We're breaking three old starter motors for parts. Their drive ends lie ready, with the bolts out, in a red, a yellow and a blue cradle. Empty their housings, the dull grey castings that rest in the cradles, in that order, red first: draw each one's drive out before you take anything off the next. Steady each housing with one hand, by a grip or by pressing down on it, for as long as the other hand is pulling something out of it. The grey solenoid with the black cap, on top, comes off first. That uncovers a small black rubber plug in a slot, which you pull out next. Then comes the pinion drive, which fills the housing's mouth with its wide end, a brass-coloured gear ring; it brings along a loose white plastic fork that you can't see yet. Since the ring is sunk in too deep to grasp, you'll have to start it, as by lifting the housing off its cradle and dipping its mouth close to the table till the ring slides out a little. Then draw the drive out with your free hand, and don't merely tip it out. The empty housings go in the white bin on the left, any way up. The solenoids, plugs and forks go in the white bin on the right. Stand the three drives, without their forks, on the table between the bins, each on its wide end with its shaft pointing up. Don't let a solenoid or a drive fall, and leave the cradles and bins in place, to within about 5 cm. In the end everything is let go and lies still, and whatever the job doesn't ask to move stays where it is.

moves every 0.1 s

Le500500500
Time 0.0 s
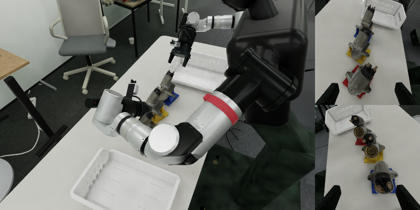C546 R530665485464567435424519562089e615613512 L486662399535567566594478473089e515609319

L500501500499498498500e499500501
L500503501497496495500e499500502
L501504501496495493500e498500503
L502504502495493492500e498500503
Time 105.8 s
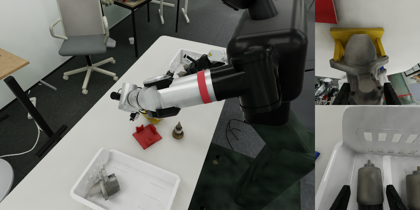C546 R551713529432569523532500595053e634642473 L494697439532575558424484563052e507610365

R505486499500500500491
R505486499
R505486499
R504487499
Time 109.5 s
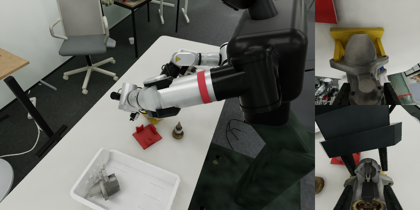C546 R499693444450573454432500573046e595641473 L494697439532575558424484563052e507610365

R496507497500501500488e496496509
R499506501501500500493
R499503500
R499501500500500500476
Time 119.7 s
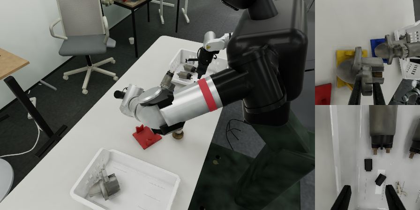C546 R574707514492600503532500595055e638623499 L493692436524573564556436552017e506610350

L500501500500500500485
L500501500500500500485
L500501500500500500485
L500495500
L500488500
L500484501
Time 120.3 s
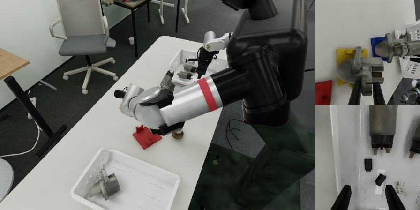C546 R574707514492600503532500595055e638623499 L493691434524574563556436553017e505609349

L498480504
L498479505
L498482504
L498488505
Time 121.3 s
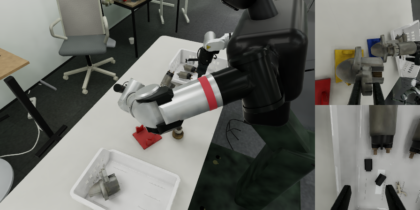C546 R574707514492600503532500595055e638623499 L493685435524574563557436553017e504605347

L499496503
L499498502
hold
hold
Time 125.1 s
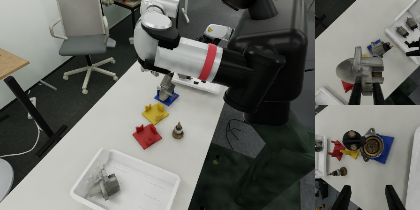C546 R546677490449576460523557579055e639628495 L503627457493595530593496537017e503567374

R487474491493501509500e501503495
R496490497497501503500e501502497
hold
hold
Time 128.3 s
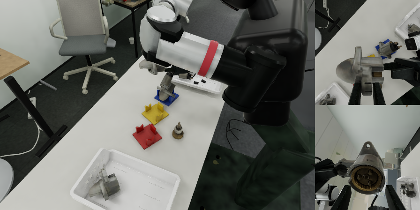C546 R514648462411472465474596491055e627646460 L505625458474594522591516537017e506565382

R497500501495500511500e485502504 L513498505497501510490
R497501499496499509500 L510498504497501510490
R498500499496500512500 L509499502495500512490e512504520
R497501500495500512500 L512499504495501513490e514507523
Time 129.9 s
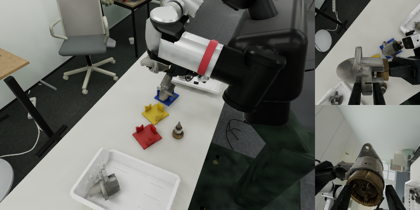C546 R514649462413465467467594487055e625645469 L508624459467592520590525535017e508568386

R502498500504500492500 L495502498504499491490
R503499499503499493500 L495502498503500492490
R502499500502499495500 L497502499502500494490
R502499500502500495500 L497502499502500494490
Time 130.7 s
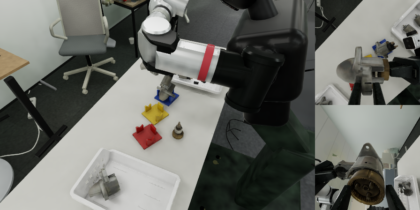C546 R515648463408482465483598493055e634641476 L504626457483595526593507537017e504572379

R502499500502500496500 L498502499502500495490
R502498500502500496500 L498502500502500495490
R502498500502499496500e505493513 L498502500502500495490
R501497499501499498518 L499502500501499497490
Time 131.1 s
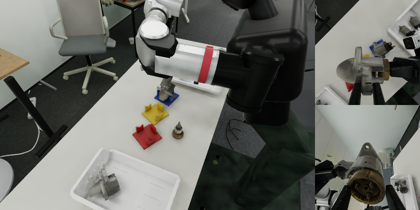C546 R515648463407488464489599495055e636638480 L503626457488595528593501536017e503573377

R501496499500500500518
R500495499500500500510
R500494500 L502500500
R500494500 L502500500
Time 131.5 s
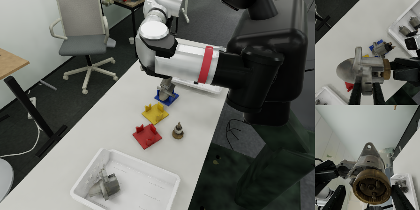C546 R515647463407489465490599496073e636638481 L503626457488595528593500537017e503574377

R500496499
R500497499
R500498499
R500498499
R500498499
R500498499
hold
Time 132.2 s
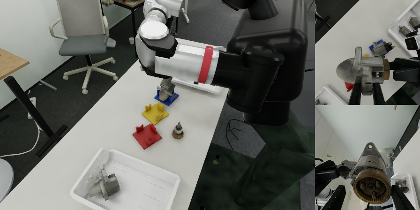C546 R515646463407489464489599496074e636637482 L503626457488595528593500537017e503574377

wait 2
R498500500501500497500
R496500500503500493500
R497500500504499493500
R497501500504499493500
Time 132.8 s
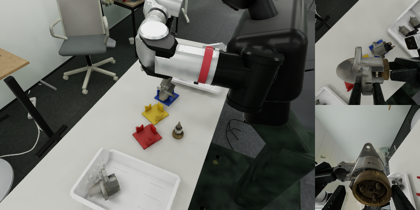C546 R514646463407497464498600498074e636634488 L503626457489595528593500537017e503574377

R496502500504500492500
R497501500504500493500
R499500500502500497495
R500501501501500499495
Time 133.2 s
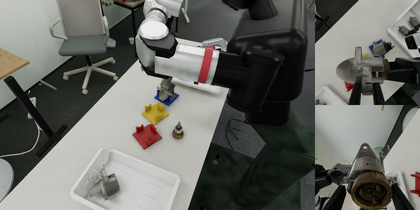C546 R513646462407505463505600502071e635629495 L503626457489595528593500537017e503574377

hold
hold
hold
hold
R500500501500500500460
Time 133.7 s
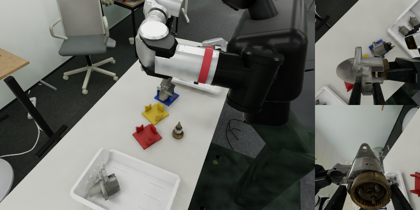C546 R513647462407506464505600502066e635629495 L503626457489595528593500537017e503574377

R500500501500500500460
R500500501500500500460
R500500501500500500460
R500500500500500500460
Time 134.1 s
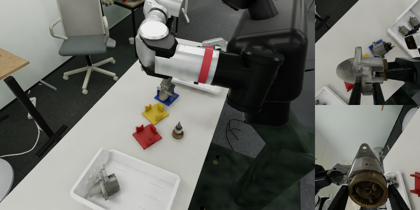C546 R513647462407506463505600502062e635629495 L503626457489595528593500537017e503574377

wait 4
R505499502
R511497503
R509497502
R510498502500500502490
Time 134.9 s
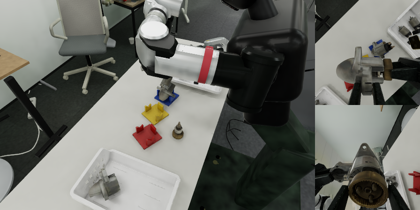C546 R517646464407506464505600502062e638628495 L503626457489595528593500537017e503574377

R512498503
R514500503
R514498503499500501490
R514498503
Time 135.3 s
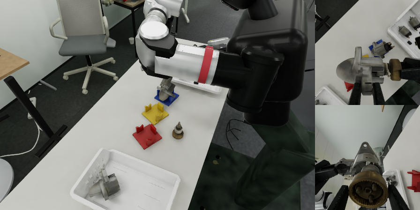C546 R521646465407504464504600502062e642628492 L503626457489595528593500537017e503574377

R514498504499500502490
R514498504
R512499504
R511499503
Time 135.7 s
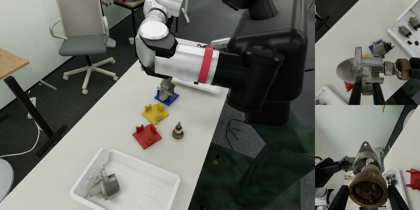C546 R527647468407503464503600501062e648626490 L503626457489595528593500537017e503574377

R511498502
R511498502499499501490
R510498502
R508499503
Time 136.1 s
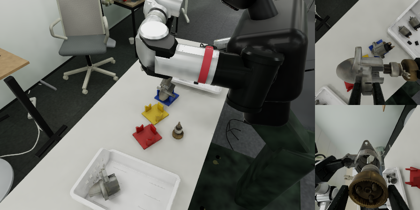C546 R531646469407502463502600501062e651625489 L503626457489595528593500537017e503574377

R507499503
R506499502
R506499501500500501490
R506498501
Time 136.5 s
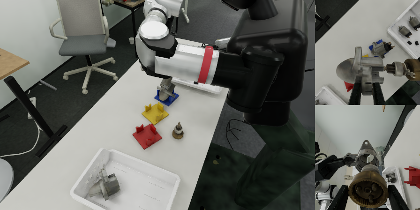C546 R533646470407502463502600501062e653624488 L503626457489595528593500537017e503574377

R505498501
R505498501
R504498500
R504498500
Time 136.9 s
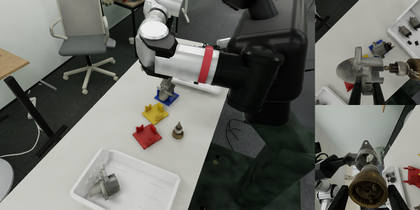C546 R535647471407502464502600501062e654624487 L503626457489595528593500537017e503574377

R504498500
R504498500
R504498500
R504497500499500502490
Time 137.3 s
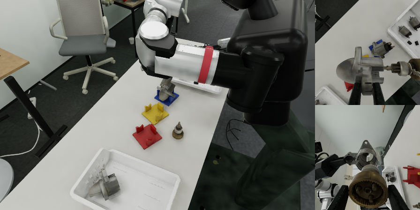C546 R537647471407502463502600501062e656623487 L503626457489595528593500537017e503574377

R504497500
R504499501
R504499501
R504499501
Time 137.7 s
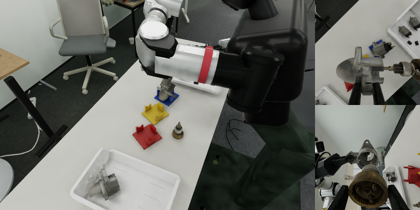C546 R538646472407501463501600500062e656623486 L503626457489595528593500537017e503574377

R502498500
hold
R500498499
R500498499
R500498499
R500498499
hold
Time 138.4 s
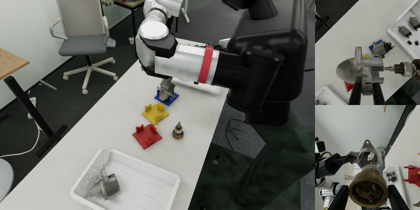C546 R539646472407500464501600500062e657623485 L503626457489595528593500537017e503574377

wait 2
L494505495500498499490e498503495
L479518479498491496490e493510482
L461536455496482492490e488519464
L448553429493474489490e487526446
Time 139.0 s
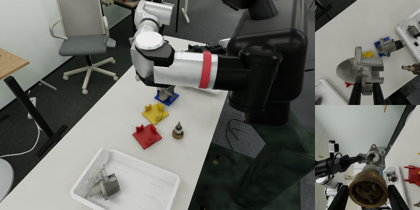C546 R539646472407500464500600500062e657623485 L496633449491596525587496548017e500577370

L445565404490469488490e491528433
L452571383488466488490e498525425
L465571366485465489490e507519421
L480563359483466491490e515512424
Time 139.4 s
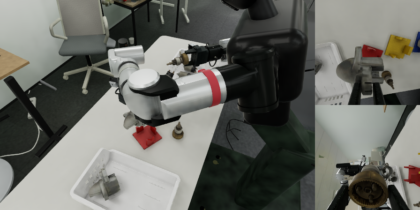C546 R539646472407500463500600500062e657623485 L477659404499600507555495583017e500587341

L494551363483469493490e520503433
L504535379484475494490e521496445
L510522404487481496490e518493460
L509512441492488498490e512495476
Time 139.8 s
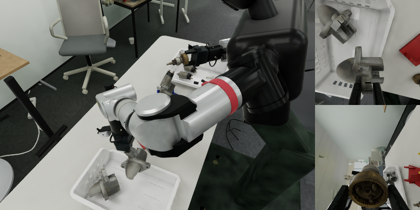C546 R539646472407500463500600500062e657623485 L477675353508599485519513597017e508586318

L505505476496496499490e505498491
L502501496
hold
L502501500
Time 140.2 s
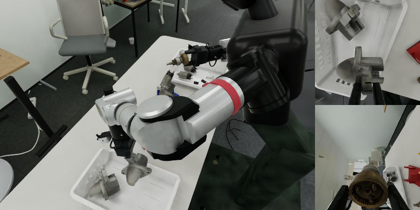C546 R539646472407500463500600500062e657623485 L478676350509598484518515597017e509586316

L502501499
L502501499
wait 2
L500506498502496500490e502504498
L498522494504486501490e505512494
L495538486506476504490e510520490
L496546477507472505490e515524486
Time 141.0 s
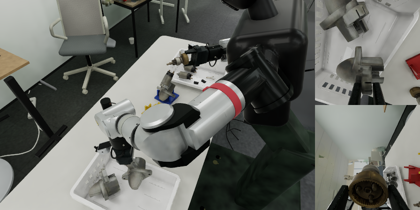C546 R539646472407500463500600500062e657623485 L477684347508599491499509600017e511590314

L497542471505473504490e516522486
L499528476503481503490e512515490
L500512489501492501490e506506495
L499502499
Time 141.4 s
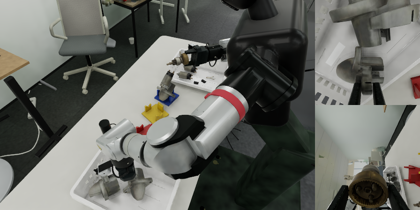C546 R539646472407500463500600500062e657623485 L477696338506600497472505596017e516596310

L499499502
L499499501
hold
L498499500
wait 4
L500500500500500500535
L500500500500500500535
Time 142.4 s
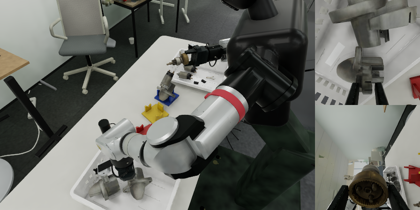C546 R539646472407500463500600500062e657623485 L476696339506600497472504596023e516596310

L500500500500500500527
L501501501500500500507
hold
hold
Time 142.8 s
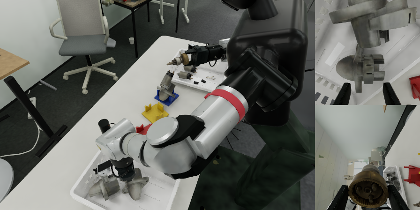C546 R539646472407500463500600500062e657623485 L476695339506600497472504596050e516596310

hold
L500495500
L500489500
L499484499
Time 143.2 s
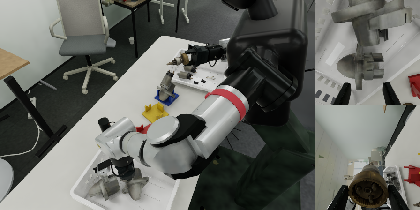C546 R539646472407500463500600500062e657623485 L476693339506600497472504596050e516595309

L499484500
L499486500
L499492500
L499497500
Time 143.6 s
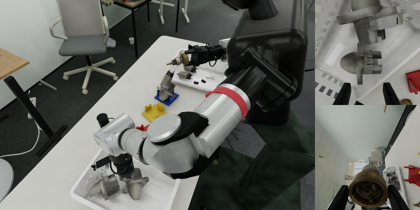C546 R539646472407500463500600500062e657623485 L476689339505600497472504596050e516592308

hold
hold
L503502507502501499500e500502500
L511508528508505497500e500511504
L522515557516510494500e500523509
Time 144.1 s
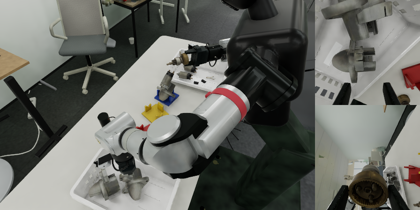C546 R539646472407500463500600500062e657623485 L479691347508600505477497597050e516595310

L535518583524513491500e501534515
L545514603530515490500e503542521
L553504616535515490500e508548526
L558489624540514490500e513552531
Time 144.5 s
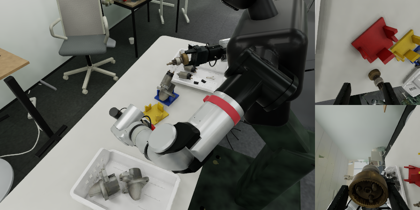C546 R539646472407500463500600500062e657623485 L496693390526586544496455589050e518612319

L559473624543511491500e518552534
L555458618544507492500e523549537
L548445606544504493500e528545539
L537437590542500494500e531539539
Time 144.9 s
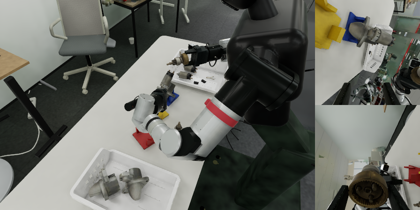C546 R539646472407500463500600500062e657623485 L516674437538541583498411545050e527630333

L526436574538495495500e532533536
L516440558532493495500e530525533
L509449541526493495500e526519528
L503462528519493496500e521513521
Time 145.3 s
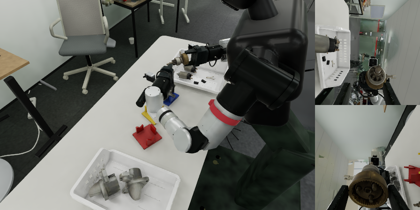C546 R539646472407500463500600500062e657623485 L522653457532503595493400506050e536640345

L501479515510495497500e513507512
L500492505504498499500e505503504
L499498501
hold
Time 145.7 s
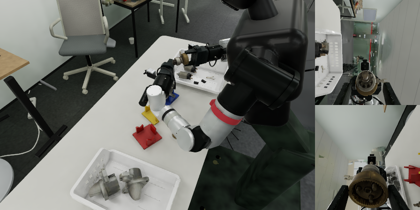C546 R539646472407500463500600500062e657623485 L522648461528494596491400496050e539641348

hold
hold
L501500503
L503500505
L503500506
